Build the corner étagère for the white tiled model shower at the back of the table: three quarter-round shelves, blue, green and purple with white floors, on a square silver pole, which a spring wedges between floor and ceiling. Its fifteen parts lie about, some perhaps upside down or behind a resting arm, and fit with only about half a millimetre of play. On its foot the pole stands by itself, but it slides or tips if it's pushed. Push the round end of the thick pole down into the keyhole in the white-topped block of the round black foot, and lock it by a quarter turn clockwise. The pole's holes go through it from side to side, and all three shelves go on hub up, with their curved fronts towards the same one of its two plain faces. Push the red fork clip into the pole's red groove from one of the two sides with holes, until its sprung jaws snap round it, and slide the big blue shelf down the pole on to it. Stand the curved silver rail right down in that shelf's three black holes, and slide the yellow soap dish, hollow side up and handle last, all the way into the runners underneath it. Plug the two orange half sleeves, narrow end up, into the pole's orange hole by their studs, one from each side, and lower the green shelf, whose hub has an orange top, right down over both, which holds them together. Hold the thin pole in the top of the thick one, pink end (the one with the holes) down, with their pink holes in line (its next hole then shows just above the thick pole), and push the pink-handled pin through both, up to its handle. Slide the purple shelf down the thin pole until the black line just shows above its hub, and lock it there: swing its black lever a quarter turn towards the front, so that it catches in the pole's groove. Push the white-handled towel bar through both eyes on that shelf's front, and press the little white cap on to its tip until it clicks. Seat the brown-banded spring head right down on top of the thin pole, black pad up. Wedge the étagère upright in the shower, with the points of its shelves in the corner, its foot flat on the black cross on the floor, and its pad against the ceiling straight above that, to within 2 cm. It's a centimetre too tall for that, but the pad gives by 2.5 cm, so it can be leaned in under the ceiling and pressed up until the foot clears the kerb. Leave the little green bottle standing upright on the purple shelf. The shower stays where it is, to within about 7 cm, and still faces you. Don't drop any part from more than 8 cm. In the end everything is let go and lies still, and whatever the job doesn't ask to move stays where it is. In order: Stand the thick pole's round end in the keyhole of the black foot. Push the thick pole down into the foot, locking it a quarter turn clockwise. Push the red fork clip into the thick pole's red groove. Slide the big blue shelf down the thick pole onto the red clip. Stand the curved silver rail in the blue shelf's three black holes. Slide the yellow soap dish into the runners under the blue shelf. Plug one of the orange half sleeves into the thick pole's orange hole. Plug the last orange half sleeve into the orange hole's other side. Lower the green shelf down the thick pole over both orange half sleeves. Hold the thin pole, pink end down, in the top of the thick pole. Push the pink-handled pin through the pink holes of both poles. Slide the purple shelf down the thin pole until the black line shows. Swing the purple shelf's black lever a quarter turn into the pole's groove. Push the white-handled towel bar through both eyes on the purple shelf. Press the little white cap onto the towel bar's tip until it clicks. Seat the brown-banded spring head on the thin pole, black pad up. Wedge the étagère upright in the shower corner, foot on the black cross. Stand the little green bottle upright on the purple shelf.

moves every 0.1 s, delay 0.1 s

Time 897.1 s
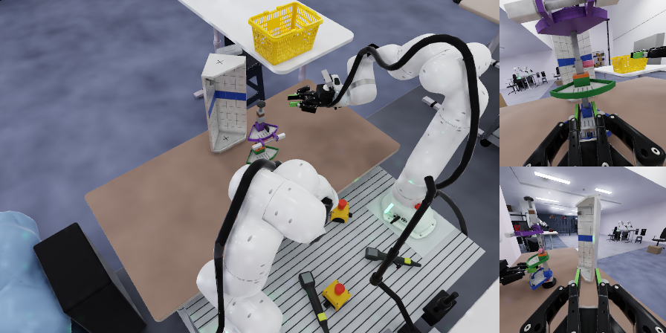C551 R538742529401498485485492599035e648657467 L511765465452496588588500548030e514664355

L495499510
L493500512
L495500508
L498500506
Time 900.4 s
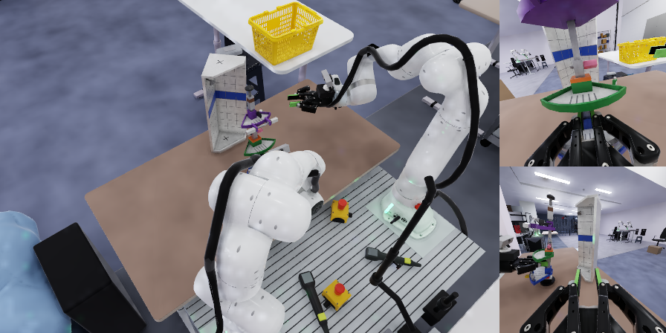C551 R538742529401498485485492599035e648657467 L505760476447521582584500554018e504660350

L497493509493496495490
L497493509493496495490
L495494511493497496490
L494497510495497497490
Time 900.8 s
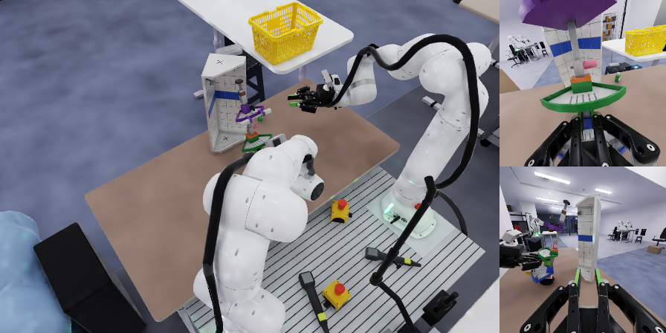C551 R538742529401498485485492599035e648657467 L503760480446535576581500558018e502659350

L495498508497498498490
L498499507
L499500506
L496499507
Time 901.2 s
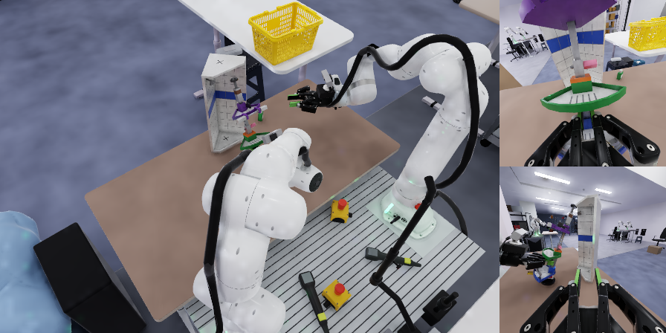C551 R538742529401498485485492599035e648657467 L502761481445538575581500559018e502660351

L496499508
L497499508
L498498506
L499496504
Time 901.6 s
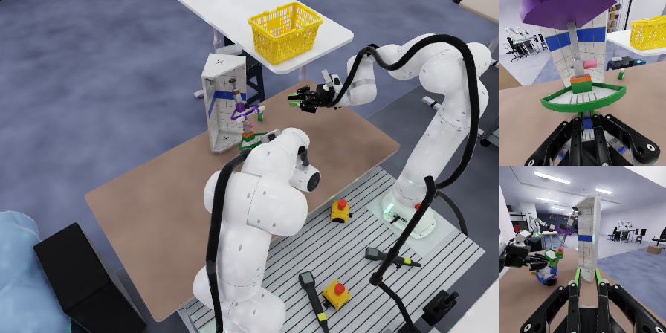C551 R538742529401498485485492599035e648657467 L501763483445538574581500559018e502660353

L500494503
L500494502
L499494502
L499494502
L500494502
L500494502
L499494502
L499494502
L500494502
L500494502
L499494502
L496494508
L492494514503500501490
L488495519
